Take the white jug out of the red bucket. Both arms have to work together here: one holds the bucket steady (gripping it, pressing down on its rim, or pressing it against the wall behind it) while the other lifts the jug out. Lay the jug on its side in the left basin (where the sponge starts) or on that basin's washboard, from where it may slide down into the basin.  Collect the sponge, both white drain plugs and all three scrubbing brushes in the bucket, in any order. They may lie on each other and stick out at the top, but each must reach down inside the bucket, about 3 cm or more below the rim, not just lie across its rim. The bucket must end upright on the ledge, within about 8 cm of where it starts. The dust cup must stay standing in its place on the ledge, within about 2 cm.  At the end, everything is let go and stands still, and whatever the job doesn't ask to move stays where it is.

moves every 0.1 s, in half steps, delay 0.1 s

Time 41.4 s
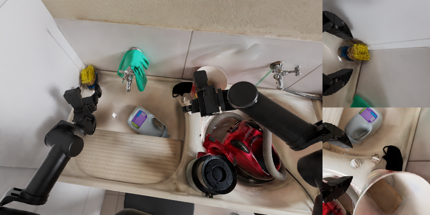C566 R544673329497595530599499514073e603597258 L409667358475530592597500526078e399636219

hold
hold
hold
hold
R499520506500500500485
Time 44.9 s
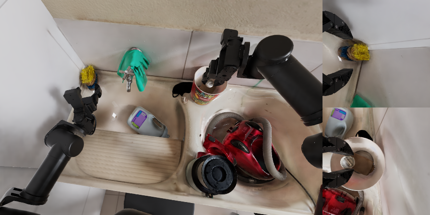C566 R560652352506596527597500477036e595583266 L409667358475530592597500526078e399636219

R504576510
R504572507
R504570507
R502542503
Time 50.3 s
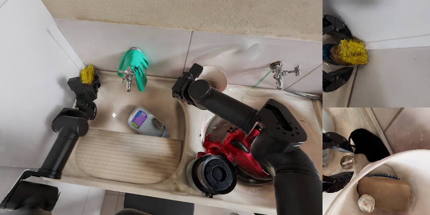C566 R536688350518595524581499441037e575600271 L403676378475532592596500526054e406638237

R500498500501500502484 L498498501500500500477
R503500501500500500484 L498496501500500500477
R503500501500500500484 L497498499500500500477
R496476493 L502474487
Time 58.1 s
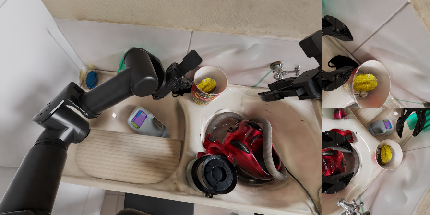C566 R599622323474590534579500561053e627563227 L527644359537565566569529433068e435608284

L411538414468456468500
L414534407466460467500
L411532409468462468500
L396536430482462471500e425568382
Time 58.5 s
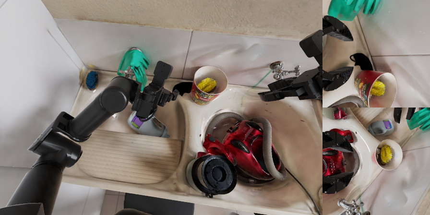C566 R599622323474590534579500561053e627563227 L507651340532571563591495459068e420627265

L383540452494462471500e418558363
L375544481508464474500
L370544503520466478500
L374544521527468483500
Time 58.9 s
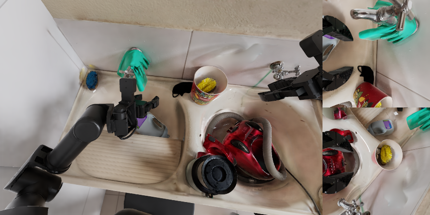C566 R599622323474590534579500561053e627563227 L487657336529563572596479480068e407635243

L376546532529470487500
L377544534526474493500
L373546534523474500500e502508423
L371540535519476505500e512512443
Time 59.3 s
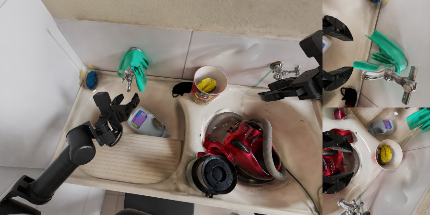C566 R599622323474590534579500561053e627563227 L462664344517543588596474494068e398635222

L372540532516476507500
L367532533513478513500
L370532529508480516500
L369526527502480522500
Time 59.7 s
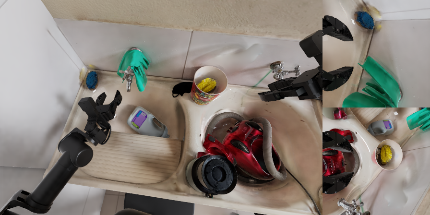C566 R599622323474590534579500561053e627563227 L434671352498533594598482508068e400637215

L368524525500480526500e501500506
L389514522499484524500e504502507
L411514515497488518500
L451504509499494510500
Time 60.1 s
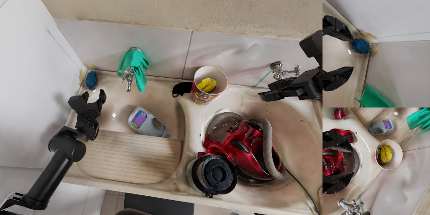C566 R599622323474590534579500561053e627563227 L414675355484533593598496518068e399636216

L482500504
hold
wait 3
L490514525500500500506
L482528551498498501506
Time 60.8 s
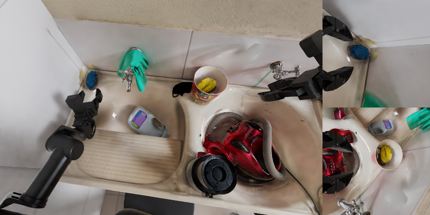C566 R599622323474590534579500561053e627563227 L408676358481532593598500520069e400637220

L482536565497498499505
L485534571
L484528569
L489524566
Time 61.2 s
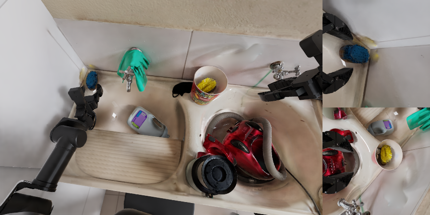C566 R599622323474590534579500561053e627563227 L404683371481534592598500521074e404638230

L495512538
L501504513
hold
L504502500
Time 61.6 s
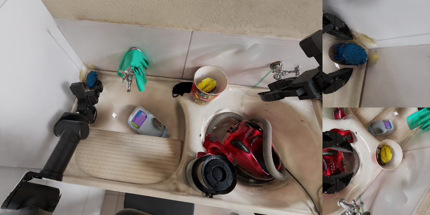C566 R599622323474590534579500561053e627563227 L403685376480533592598500521074e407639236

L504500500
L504500500
L504500500
hold
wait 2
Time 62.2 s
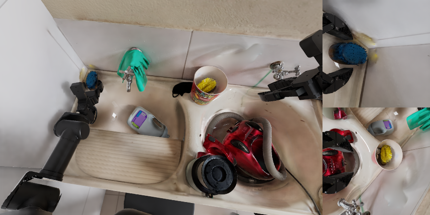C566 R599622323474590534579500561053e627563227 L404685376480533592598500521074e407639236

hold
L500500500500500500460
L500500500500500500460
L500500500500500500464
L500500500500500500475
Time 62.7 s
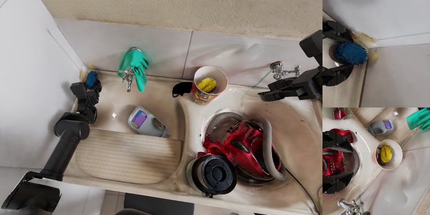C566 R599622323474590534579500561053e627563227 L404685376481533592598500521056e407639236

L500500500500500500475
L500500500500500500475
L507480489
L514458477
L530444453501500502490
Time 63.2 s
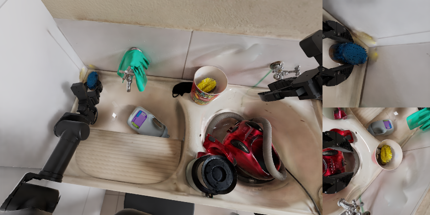C566 R599622323474590534579500561053e627563227 L406682374481534592598499521056e405639233

L547442436500502504490
L580490432498516513490
L597530440497526521490
L612562442491530524490e508510471
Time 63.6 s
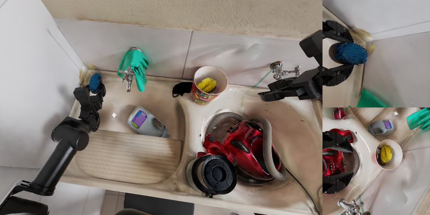C566 R599622323474590534579500561053e627563227 L420678361486533593599508512056e402638224

L617560449492532526490e515512482
L624540457492534526490
L631524461491536527490
L633496472494538528490
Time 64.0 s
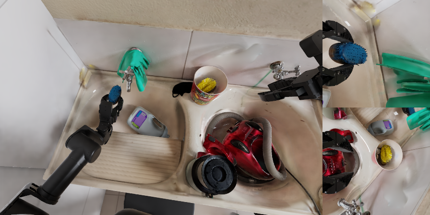C566 R599622323474590534579500561053e627563227 L444688352502538593595527487056e403638223

L633480476494540528490
L632464482494540528490
L633454486494538528490e523504556
L630442493494540528490e531502570
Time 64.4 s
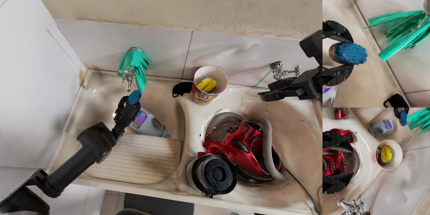C566 R599622323474590534579500561053e627563227 L471684347518546587580544460056e404637233

L632434496493540523490
L621418510496542524490
L618412516494544525490
L602398531495546522490
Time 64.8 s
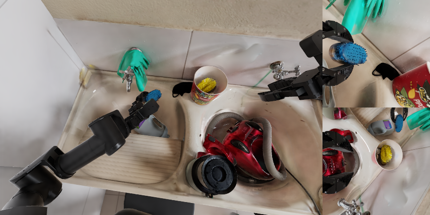C566 R599622323474590534579500561053e627563227 L495672346534558574556551435056e410632252

L594388538495548519490
L569382554495546519490
L558380560494546518490
L553376563498546515490
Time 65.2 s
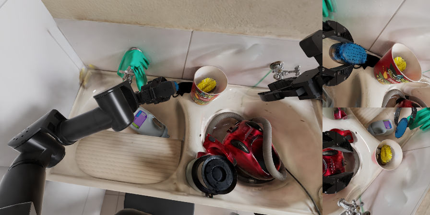C566 R599622323474590534579500561053e627563227 L512654351549567556526551418056e415616273

L554378561496548517490
L572386547496552517490
L582392538496554517490e593408551
L600422509497554518490e613430538
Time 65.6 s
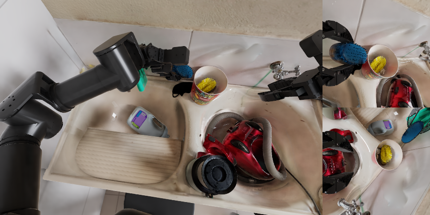C566 R599622323474590534579500561053e627563227 L529630359559576527481545413056e428592288

L610442491501552516490
L612484473500548514490
L605512473501538513490
L570550480499520510490
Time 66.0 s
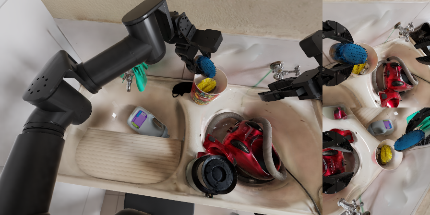C566 R599622323474590534579500561053e627563227 L552625354556582506447541426056e450583292

L541568491500506504490
L519578500
L521574492
L521566492
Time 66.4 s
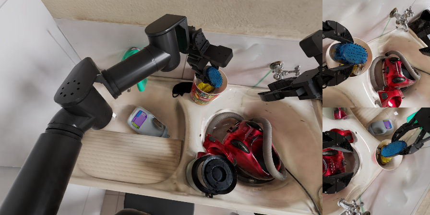C566 R599622323474590534579500561053e627563227 L559638352555584505444541427056e461586290

L518562496
L509538499
L500514500
L499496506
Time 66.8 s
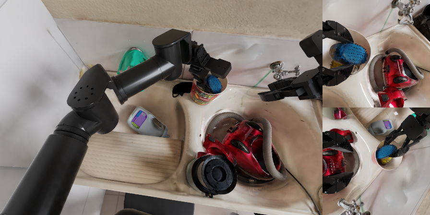C566 R599622323474590534579500561053e627563227 L561647350554584504444540427056e464589289

L500496504
L500496504
L500496504
L499498503e499508498
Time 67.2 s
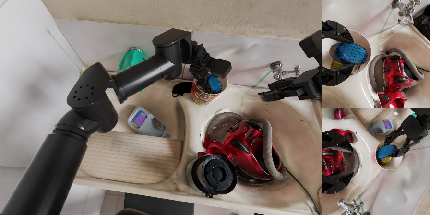C566 R599622323474590534579500561053e627563227 L562647351555584505444540427056e464588289

Le499510498
hold
hold
hold
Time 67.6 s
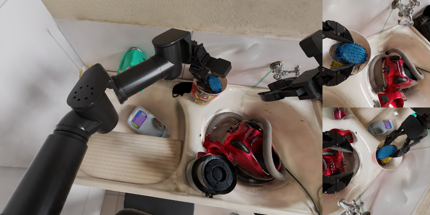C566 R599622323474590534579500561053e627563227 L562646351555583505445540427056e464589289

hold
hold
L499500503500500500514
L500498500499500498513
